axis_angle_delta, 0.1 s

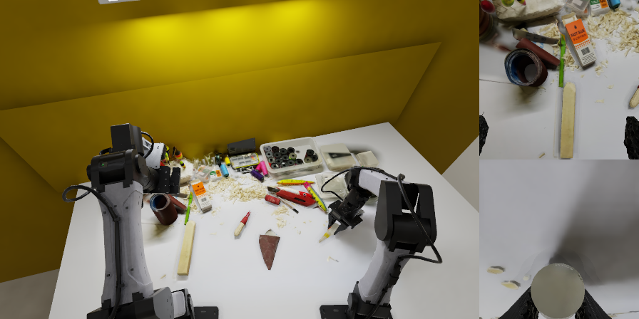R 270 -248 17, -22 30 -93, -81 -58 1, 26. L 275 295 306, 49 0 -87, -1 -100 0, 94. Camera -126 62 855, 66 2 -75, -1 -100 -3

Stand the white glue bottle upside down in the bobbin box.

right position: 0.4 0.2 3.2; rotation: -0.27 -0.81 0.52 7.1; gripper: 2.1
left position: 0.0 0.0 0.0
